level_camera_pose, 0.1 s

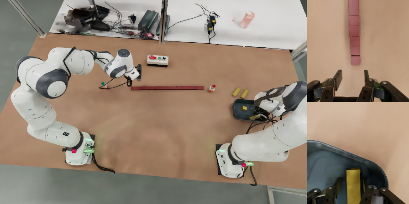R 815 1156 376, 4 99 -12, 28 -12 -95, 48. L -157 1081 614, 0 100 0, 1 0 -100, 48. Camera 1178, 1 92 39, 100 -2 0
R704789344504599488528488405048 L461770403500600500501500400048

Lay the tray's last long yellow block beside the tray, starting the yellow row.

R704788344 L461770403500600500501500400047
